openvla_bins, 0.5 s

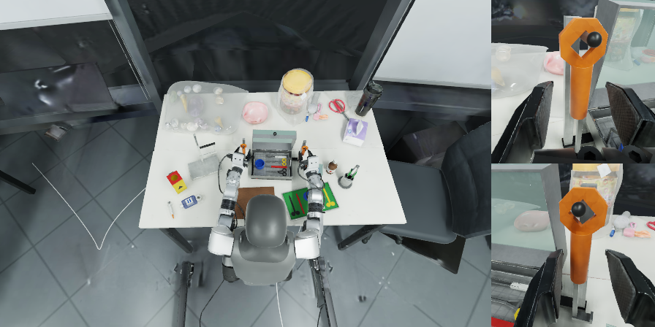R 270 -52 1203, -17 -86 49, 99 -16 7, 36. L -7 -64 1211, 27 -84 47, 96 23 -14, 45. Camera 1160, -1 -48 -88

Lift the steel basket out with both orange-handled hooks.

127 128 128 128 128 128 108 128 128 128 128 128 128 134
